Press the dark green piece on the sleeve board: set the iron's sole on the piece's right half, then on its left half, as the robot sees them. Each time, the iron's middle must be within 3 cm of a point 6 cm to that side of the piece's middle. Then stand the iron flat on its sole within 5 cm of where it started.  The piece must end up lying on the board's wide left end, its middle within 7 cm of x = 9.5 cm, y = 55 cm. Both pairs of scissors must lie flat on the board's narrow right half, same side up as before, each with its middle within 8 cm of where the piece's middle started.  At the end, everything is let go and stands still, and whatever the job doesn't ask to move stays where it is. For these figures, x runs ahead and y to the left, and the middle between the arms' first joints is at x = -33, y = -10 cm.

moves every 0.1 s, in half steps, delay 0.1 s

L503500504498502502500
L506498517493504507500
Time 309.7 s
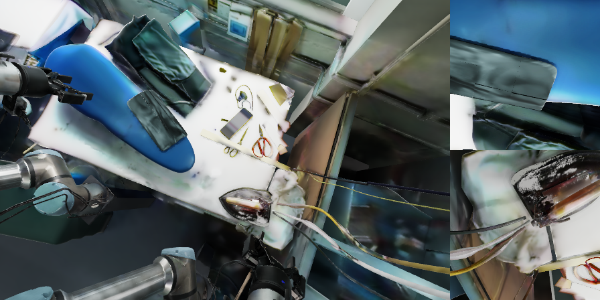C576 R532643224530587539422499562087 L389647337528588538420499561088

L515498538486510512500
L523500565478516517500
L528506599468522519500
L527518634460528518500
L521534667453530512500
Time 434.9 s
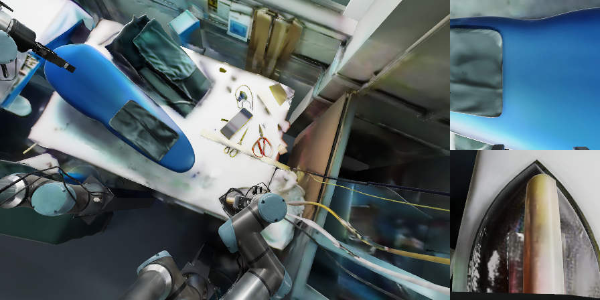C576 R526720248494600501518500598043 L360663367535594496423531556050

R500456500
R500456500
R500464500
R500474500
R500484500
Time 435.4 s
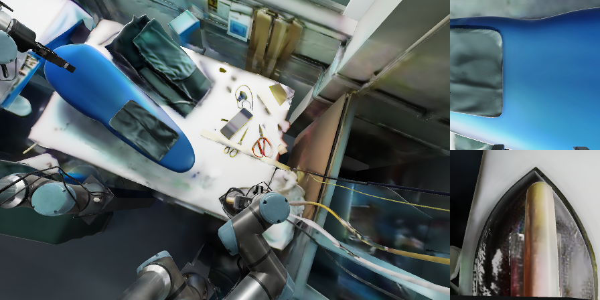C576 R526713248494600501518500598043 L360663367535594496423531556050

R500490500
R500494500
hold
hold
hold
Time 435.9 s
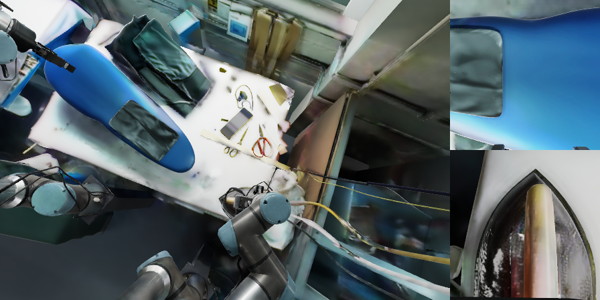C576 R526712248495600501518500598043 L360663367535594496423531556050

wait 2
L513520494499500504500
L545572476496502517500
L585638446494504533500
L616698415499506549500
L599672424500504542500
L598688408509504547500
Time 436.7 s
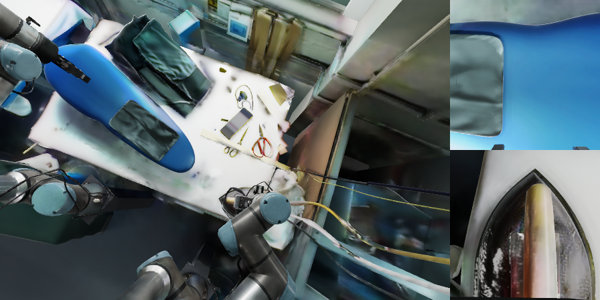C576 R526712248495600501518500598043 L369677362524597493421523557050

L584678408514504544500
L567652416515504538500
L546610439512502527500
L527568460508502517500
L513536478505500509500
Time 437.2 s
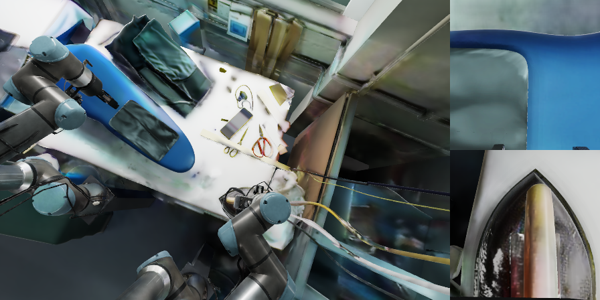C576 R526712248495600501518500598043 L381701350503600498419503559050

L507516489
L501506496
hold
hold
hold
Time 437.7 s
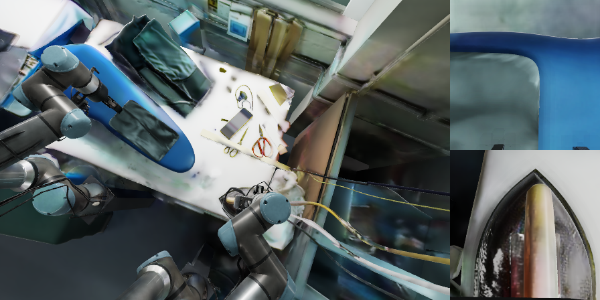C576 R526712248495600501518500598043 L382705348500600500419500559050

hold
hold
L500504500500500498486
L500510500500500498486
L500514500500500498486
L500516500
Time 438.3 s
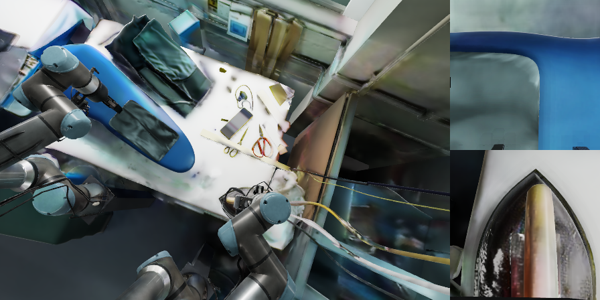C576 R526712248494600501518500598043 L382705348500600500419500559046

L500516500500500500494
L498516498
L498514498
L498514498
L500512500
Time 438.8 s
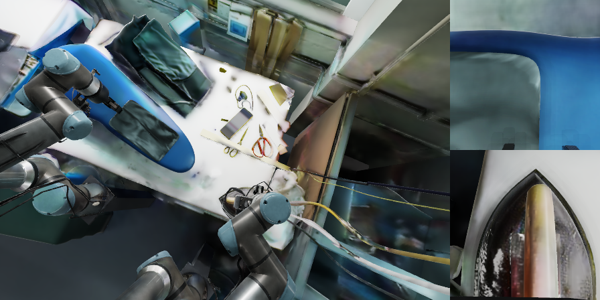C576 R526712248494600501518500598043 L382707348500600500419500559036

L500512500
L500510500
L500510500
L500510500
L500510500
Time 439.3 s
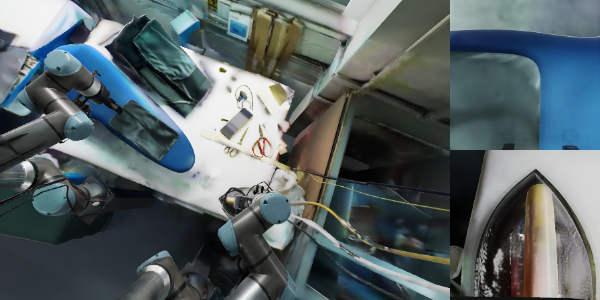C576 R526712248494600501518500598043 L382708348500600500419500559036

L500510500
L500510500
L500510500
L500510500
L500510500
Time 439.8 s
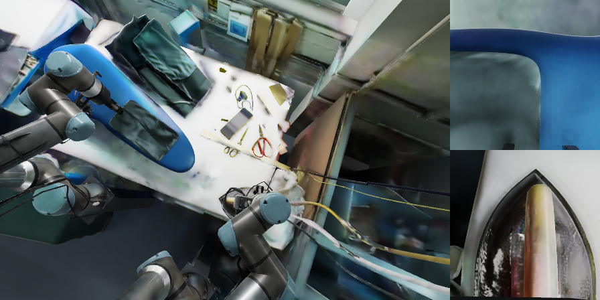C576 R526712248494600501518500598043 L382710348500600500419500559036

L500508500
L500506500
L500504500
hold
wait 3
L500500500500500500464
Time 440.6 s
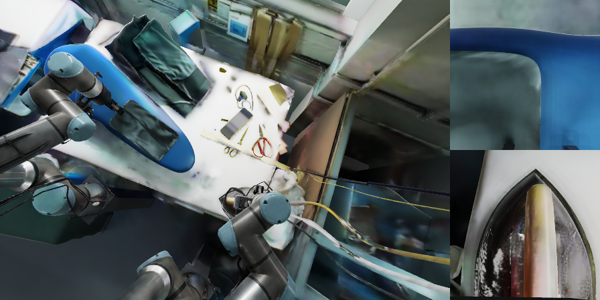C576 R526712248494600501518500598043 L382711348500600500419500559036

L500500500500500500464
L500500500500500500464
hold
L500498500500500500474
L500498500500500500490
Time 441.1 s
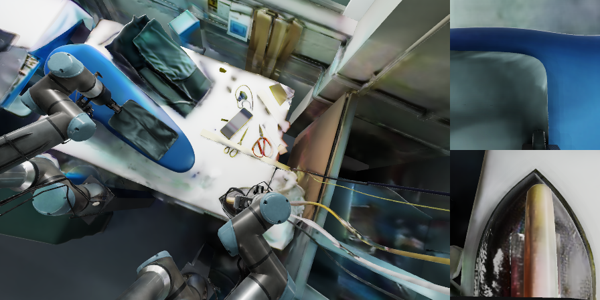C576 R526712248495600501518500598043 L382711348500600500419500559010

L496486503500500500491
L495476505500500500491
L495472505500500500491
L491464507
L491462507
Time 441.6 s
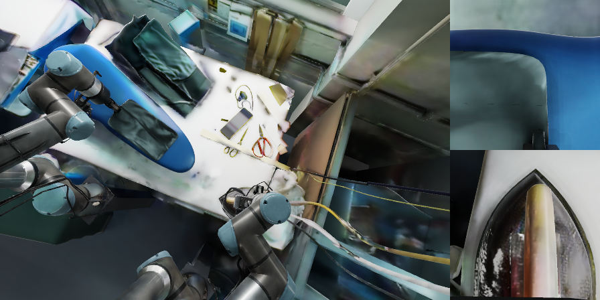C576 R526712248495600501518500598043 L381709348500600500419500559009

L493468507
L495476505
L497486505
L498492502
L498494502
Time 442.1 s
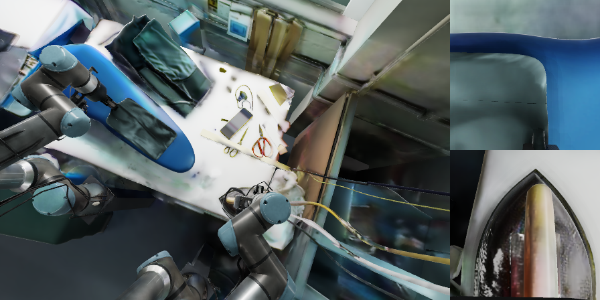C576 R526712248495600501518500598043 L380705349500600500419500559009

L500496502
hold
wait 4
L495498511
L482494543
L458486591
